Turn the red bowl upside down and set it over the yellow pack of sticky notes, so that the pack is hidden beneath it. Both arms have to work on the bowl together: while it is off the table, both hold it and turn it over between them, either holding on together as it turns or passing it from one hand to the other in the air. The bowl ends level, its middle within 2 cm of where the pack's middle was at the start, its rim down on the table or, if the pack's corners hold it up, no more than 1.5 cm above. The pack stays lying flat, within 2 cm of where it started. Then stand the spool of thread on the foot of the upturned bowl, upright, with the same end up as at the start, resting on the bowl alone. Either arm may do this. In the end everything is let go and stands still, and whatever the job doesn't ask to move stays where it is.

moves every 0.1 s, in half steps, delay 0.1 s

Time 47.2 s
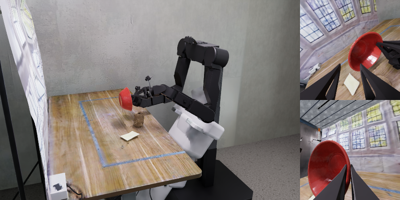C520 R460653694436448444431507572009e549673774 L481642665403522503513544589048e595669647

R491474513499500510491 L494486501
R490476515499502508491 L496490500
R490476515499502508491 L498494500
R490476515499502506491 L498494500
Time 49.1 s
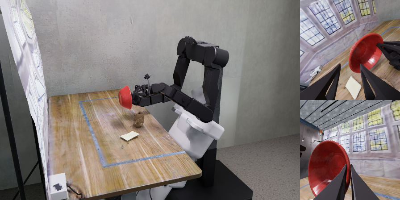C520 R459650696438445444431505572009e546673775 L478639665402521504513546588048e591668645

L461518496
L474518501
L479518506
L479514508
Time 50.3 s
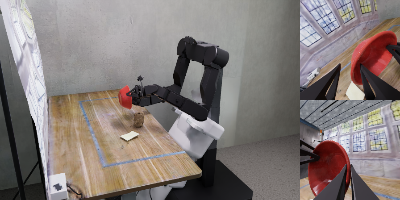C520 R459650696438445444431505572009e546673775 L469642664403522504514546588034e584666645

L495506507502500498467
L494504503502498500487
L496506500502498500492
L496506500502498500492
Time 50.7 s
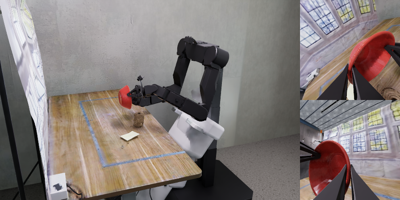C520 R459650696438444445431505572009e546672775 L469642665403522505515546587009e583666645

L496506500502498498492
L498506500
L498506500
L500504500
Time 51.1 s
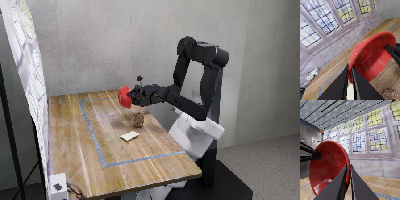C520 R459650696438445445431505572009e546672775 L468643666403523505515546588009e583666646

L500504500
L500504500
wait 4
R502500500500500500521
R502500500500500500521
R500500500500500500518
L502490504
L502490504
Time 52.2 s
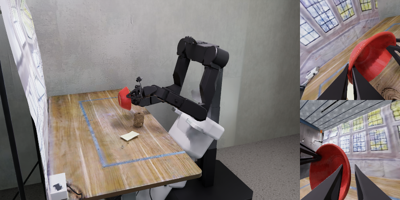C520 R459650696438444444431505572029e546673775 L468645665403525504515545588009e583666646

L502492504
L502492504
R509500507 L502492502
R518500516 L502492502
R536502532502500500500 L502494500
R549518547508498495500 L500498500498502502492
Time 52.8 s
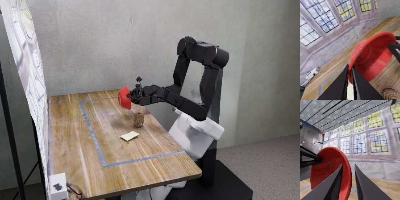C520 R462647697440443445430504572029e549673778 L468644665403524504515546588009e583666646

R550526553515494490508 L499504494492504505492
R540518552521492490508 L501512488489504507492
R525508544525490489512 L501526476481504508492
R518508538529486487509 L501538472475506509492
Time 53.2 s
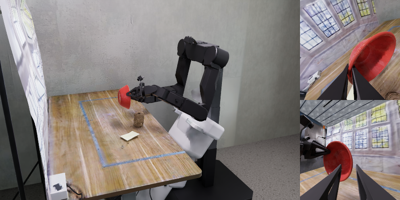C520 R469652704439457433426501567039e555674789 L468640665401514507513553584009e584665643

R514510535531486485513 L500554466473508509492
R514514535532486484509 L500560464471508509492
R516514532531486485513 L502562462471506509492
R513516531532486484509 L500558464471508511492
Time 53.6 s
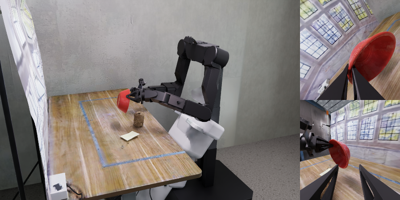C520 R471654708444482419418497558055e553671801 L467645660401502512510570571009e588663637

R513516531533486486513 L500560464471508509492
R511514531531486487509 L500560460469508509492
R509510529531486487513 L499556458469508511492
R509506527531484487509 L499556458471506511492
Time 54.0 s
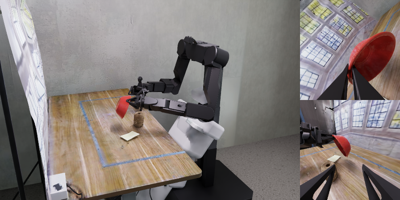C520 R475659714452509413412496548070e549666811 L468651656403492521504584554009e590660632

R505500526531484489513 L497556458471506511492
R503500526531484489509 L495552456469506511492
R510506521531482487513 L493548453467506512492
R508508519531484489509 L493538451469506511492
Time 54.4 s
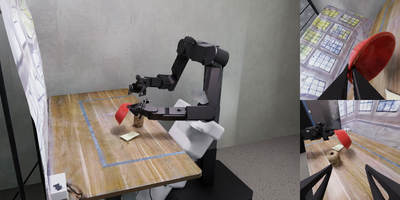C520 R476661719465533412407498536086e543660818 L469659652406484531495593535009e590658630

R503502512519490494505 L491530459482502504492
R503502510513492495507 L494528464484500504492
R507508509515492492507 L497522470481502508492
R501506512515494494500 L493524469483502506492
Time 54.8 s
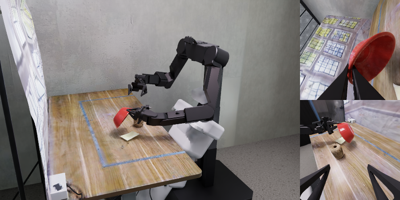C520 R478662721473546415405499530096e538656821 L469662648409481536489597523009e588657628

R499500510510496497500 L491518473488500503492
R501504506508496497500 L491516475488500503492
R503506506508496497500 L494516479487502505492
R499504506508496497500 L492518479489502505492
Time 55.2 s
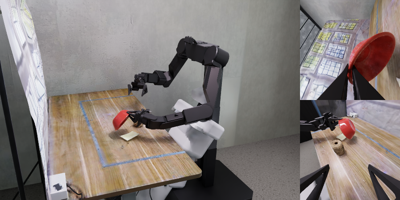C520 R478662722477551417404500527097e535654822 L469665645411480540485598515009e586656628

R497502506 L492516483490502503492
R495504507 L491514487492500501492
R497506506 L493508491
R499506506 L491504493
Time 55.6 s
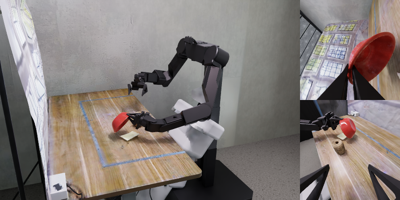C520 R478662722478552417403500526097e534653822 L469667643411480542483598511009e584655628

R499506506 L492500497
R498504504 L494500497
R498504502 L494500497
R498504502 L494500497
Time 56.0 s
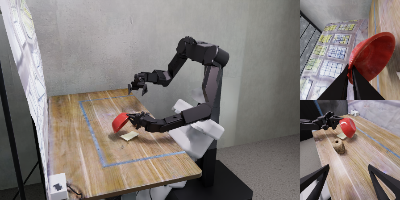C520 R479662722478553418403500526097e534652822 L468667643411480542483598511009e584655628

R496502502 L494500497
L496500498
hold
hold
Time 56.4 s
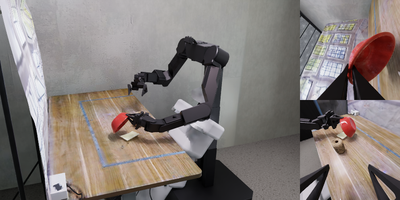C520 R478662722478553418403500526097e534652822 L468667642411480542483598510009e583655628

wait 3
L502504500502502500492
L502508498
L504516496504500498492
L503520494506500495492
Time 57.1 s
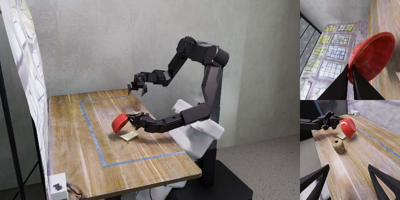C520 R478662722478553418403500526097e534652822 L468668643412480543484598511009e583655628

L503514494
L502512496
L502512498
L502510498
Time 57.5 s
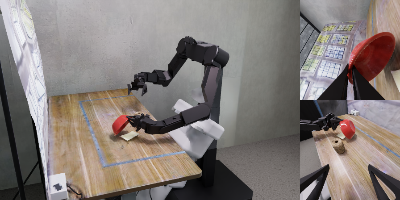C520 R478662722478553418403500526097e534652822 L468671642412481543485598512009e583655628

L502510496
L502504496502500500514
L500502496502500500510
L500502496502498500509
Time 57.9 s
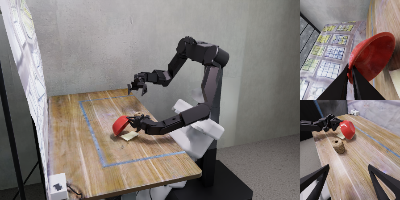C520 R478662722478553418403500526097e534652822 L468671643412481544485598512018e582655629

L502504496
L502506498
L502506500
L502508500495500487513
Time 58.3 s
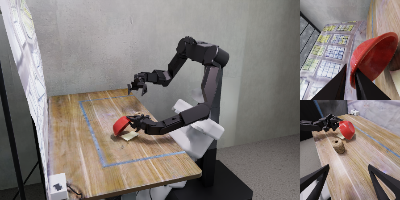C520 R478662722478553418403500526097e534652822 L468671642412481544485598512018e583655628

L500508502487500475513
L505492506479504476522
L506484501479504476515
L503490506479504474523
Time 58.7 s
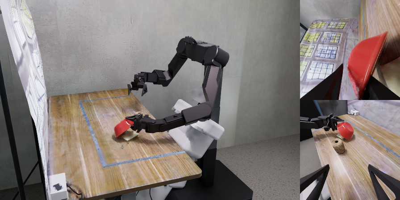C520 R478662722478553418403500526097e534652822 L468677642409505542507600505042e584652624

L497482508477506476516
L495474507485506490509
L496470502492504503500
L502486498
